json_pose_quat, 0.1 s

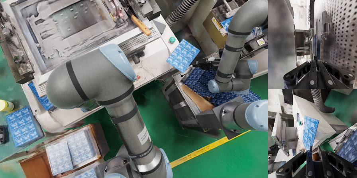R 352 -346 -187, 56 66 -51, -33 -39 -86, 26. L 645 182 51, 97 5 -25, -25 -2 -97, 2. Camera 183 153 858, 17 -8 -98, -42 -91 0
{"right": {"position": [0.352, -0.346, -0.187], "rotation": [0.464, -0.816, 0.299, -0.170], "gripper": 0.026}, "left": {"position": [0.645, 0.182, 0.051], "rotation": [0.444, -0.575, 0.542, -0.423], "gripper": 0.002}}

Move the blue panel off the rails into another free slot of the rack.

{"right": {"position": [0.352, -0.347, -0.188], "gripper": 0.027}, "left": {"position": [0.645, 0.181, 0.049], "rotation": [0.444, -0.575, 0.542, -0.422], "gripper": 0.027}}
